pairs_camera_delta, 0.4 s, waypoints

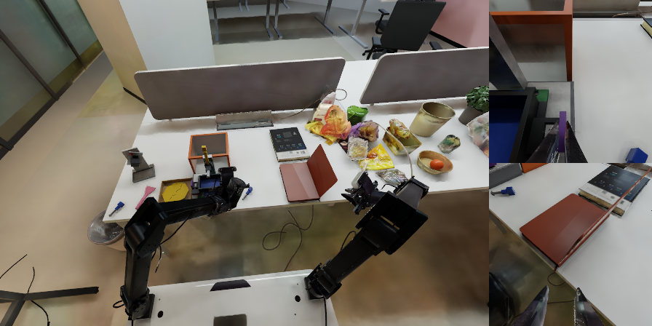R 409 122 791, -56 -6 83, 71 -56 43, 23. L -70 80 902, -8 -37 92, 99 -10 5, 6. Camera 831, -3 -64 -77

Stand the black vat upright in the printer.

R: position x=+0 y=+0 z=+0 rotation rx=+0.0 ry=+0.1 rz=+0.0 grip=+1 | L: position x=+1 y=+5 z=+7 rotation rx=+0.1 ry=+0.1 rz=-0.1 grip=-6
